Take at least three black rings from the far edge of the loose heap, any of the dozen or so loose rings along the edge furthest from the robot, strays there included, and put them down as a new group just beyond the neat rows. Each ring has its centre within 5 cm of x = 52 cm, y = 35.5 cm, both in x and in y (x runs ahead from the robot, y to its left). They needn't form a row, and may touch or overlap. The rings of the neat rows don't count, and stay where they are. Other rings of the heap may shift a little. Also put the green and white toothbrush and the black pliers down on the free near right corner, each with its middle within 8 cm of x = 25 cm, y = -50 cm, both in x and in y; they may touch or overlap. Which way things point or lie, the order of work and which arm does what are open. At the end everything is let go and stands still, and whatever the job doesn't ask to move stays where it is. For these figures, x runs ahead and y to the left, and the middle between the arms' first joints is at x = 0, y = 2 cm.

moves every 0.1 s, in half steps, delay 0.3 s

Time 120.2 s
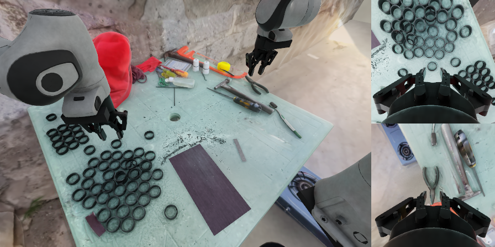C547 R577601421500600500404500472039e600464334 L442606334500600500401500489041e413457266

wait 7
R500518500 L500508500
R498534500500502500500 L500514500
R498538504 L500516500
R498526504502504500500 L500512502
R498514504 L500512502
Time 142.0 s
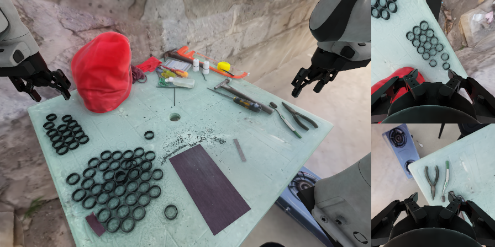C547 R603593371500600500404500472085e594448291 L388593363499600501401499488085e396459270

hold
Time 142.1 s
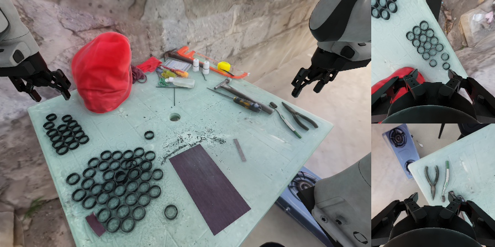C547 R603593371500600500404500472085e594448291 L388593363499600501401499488085e396459270

done
